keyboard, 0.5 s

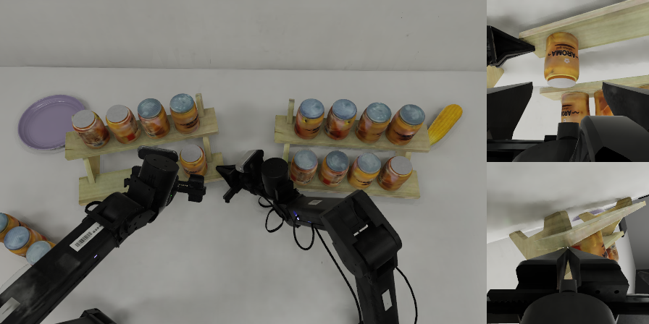R -73 836 421, -85 25 47, -53 -30 -79, 0. L -162 724 349, 11 72 69, -99 0 16, 79. Camera 892, -1 88 47, 100 1 0

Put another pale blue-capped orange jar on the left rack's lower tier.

L> a114 f19 s81 i1 q23 z7
